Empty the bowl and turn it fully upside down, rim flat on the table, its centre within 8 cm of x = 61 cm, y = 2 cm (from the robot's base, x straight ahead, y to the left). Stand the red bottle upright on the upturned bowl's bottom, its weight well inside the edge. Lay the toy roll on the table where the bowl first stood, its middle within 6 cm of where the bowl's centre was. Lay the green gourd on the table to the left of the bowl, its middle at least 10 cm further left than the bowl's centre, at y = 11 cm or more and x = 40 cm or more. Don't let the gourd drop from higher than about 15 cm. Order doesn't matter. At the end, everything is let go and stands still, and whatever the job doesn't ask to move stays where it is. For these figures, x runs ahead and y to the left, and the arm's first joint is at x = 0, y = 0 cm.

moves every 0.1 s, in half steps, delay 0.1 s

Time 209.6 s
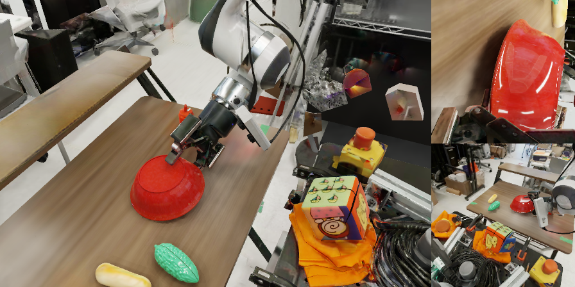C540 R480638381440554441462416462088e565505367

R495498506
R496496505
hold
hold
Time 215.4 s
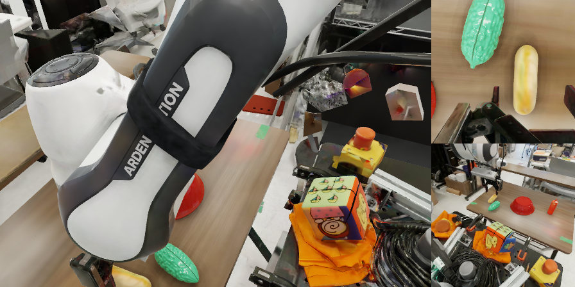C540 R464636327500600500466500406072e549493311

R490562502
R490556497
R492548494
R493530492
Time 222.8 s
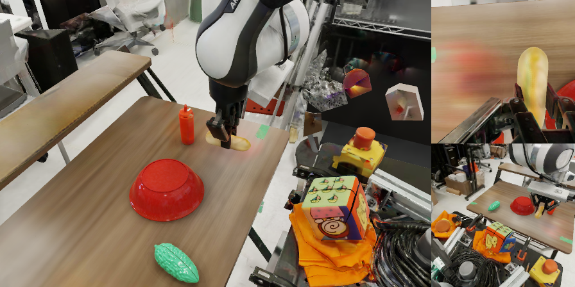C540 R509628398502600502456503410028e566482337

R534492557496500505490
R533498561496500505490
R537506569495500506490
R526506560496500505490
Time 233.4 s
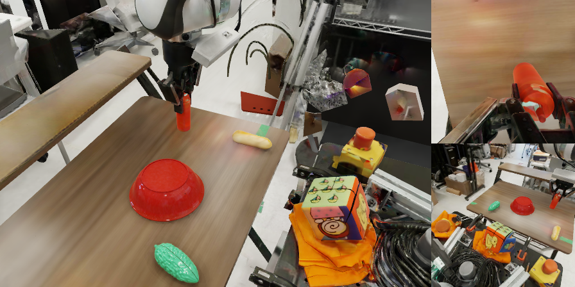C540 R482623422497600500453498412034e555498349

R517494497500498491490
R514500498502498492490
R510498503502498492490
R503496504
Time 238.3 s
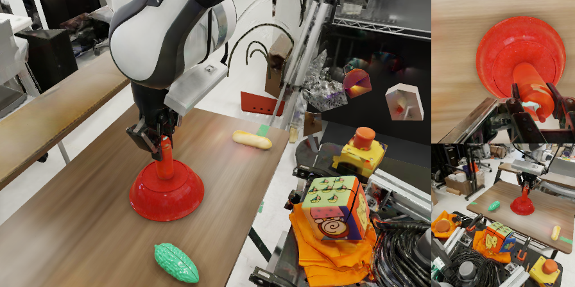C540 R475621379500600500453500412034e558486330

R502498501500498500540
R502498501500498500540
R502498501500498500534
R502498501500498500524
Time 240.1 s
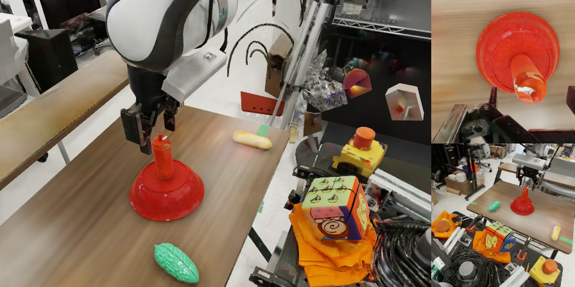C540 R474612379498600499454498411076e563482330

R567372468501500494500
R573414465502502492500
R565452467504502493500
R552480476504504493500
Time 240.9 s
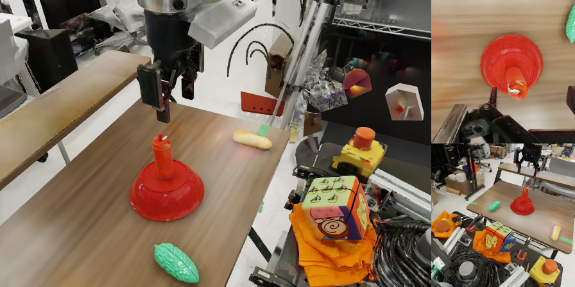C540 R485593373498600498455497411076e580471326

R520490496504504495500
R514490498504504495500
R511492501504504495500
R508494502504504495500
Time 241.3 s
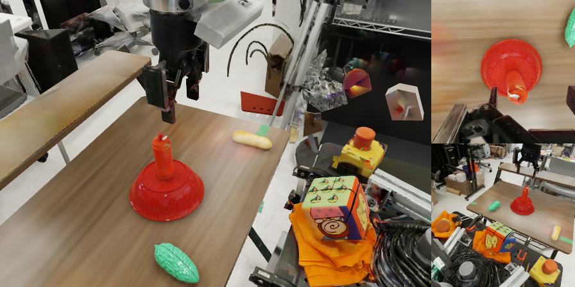C540 R487592372498600498455497411076e582471325

R505494503504504495500
R505496504506504496500
R504496502504504495500
R503496499
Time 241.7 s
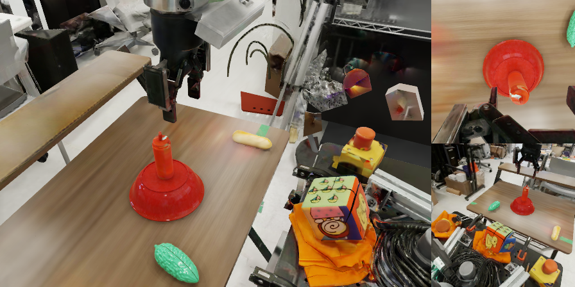C540 R487592373499600499455499411076e582470325

hold
hold
hold
hold
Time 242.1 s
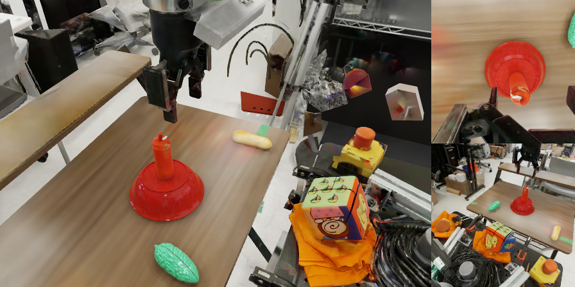C540 R488592372500600500454500411076e582470325

hold
hold
hold
hold
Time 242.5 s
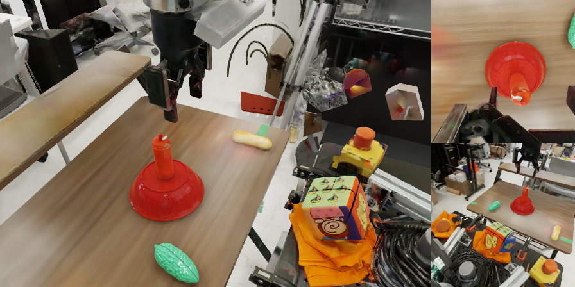C540 R488592372500600500453500412076e582470325

hold
hold
hold
hold
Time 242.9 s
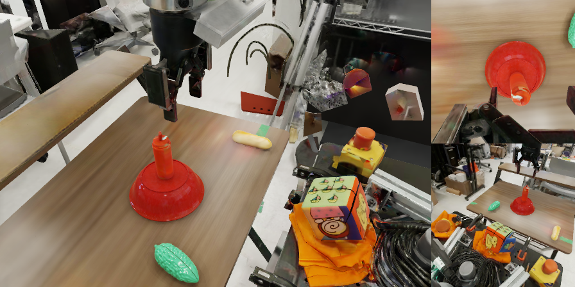C540 R488591372500600500453500411076e582470325

hold
hold
hold
hold
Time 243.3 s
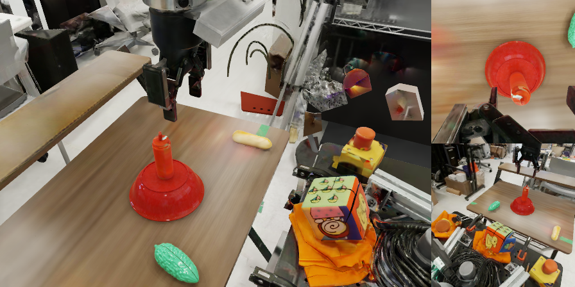C540 R488591372500600500453500411076e582470325

done
